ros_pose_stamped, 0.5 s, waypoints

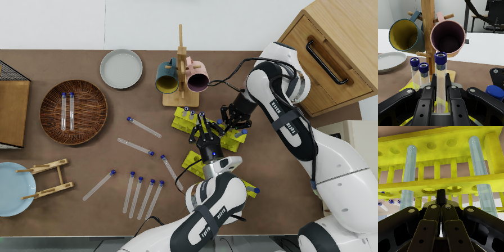R 578 -127 104, -57 37 -73, -54 -84 0, 0. L 615 -28 155, 95 22 -21, 22 -97 -1, 15. Camera 464 36 897, 16 -3 -99, -1 -100 2
right_pose: {position: {x: 0.5783, y: -0.1267, z: 0.1040}, orientation: {x: -0.893, y: 0.263, z: 0.351, w: 0.101}}
right_gripper: {position: 0.0003}
left_pose: {position: {x: 0.6153, y: -0.0277, z: 0.1545}, orientation: {x: -0.775, y: -0.085, z: -0.622, w: 0.075}}
left_gripper: {position: 0.0146}

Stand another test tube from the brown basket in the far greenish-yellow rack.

right_pose: {position: {x: 0.5790, y: -0.1268, z: 0.0912}, orientation: {x: -0.893, y: 0.268, z: 0.346, w: 0.103}}
right_gripper: {position: 0.0000}
left_pose: {position: {x: 0.6150, y: -0.0267, z: 0.1314}, orientation: {x: -0.774, y: -0.085, z: -0.623, w: 0.075}}
left_gripper: {position: 0.0000}
